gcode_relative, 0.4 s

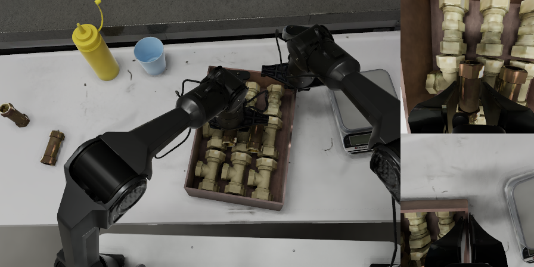R 413 -122 75, 17 -2 -98, -15 -99 0, 4. L 321 25 57, 10 -2 -100, -13 -99 0, 31. Camera 4 1 845, 35 11 -93, 4 -99 -11

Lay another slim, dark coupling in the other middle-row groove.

T1 G91 G1 X0.0 Y0.0 Z0.0 A0.0 B0.0 C0.0 S0.0
T2 G91 G1 X1.0 Y-0.4 Z2.8 A0.3 B-0.6 C-0.1 S45.6
